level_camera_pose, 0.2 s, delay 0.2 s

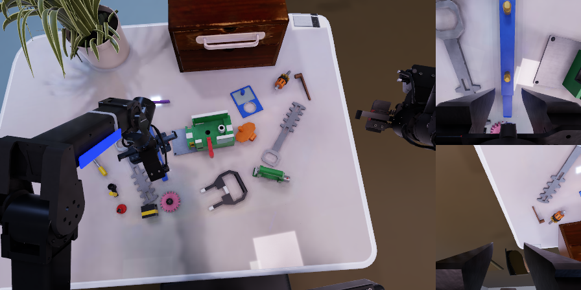R 353 480 211, 15 86 49, -97 4 24, 41. L -210 706 195, 2 100 -5, 93 0 38, 41. Camera 759, -2 95 30, 100 2 0
R588620303515586549403504524041 L448676299502600495593500538041

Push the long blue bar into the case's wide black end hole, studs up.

R588620303515586549403503524040 L447677297501600493593502537040
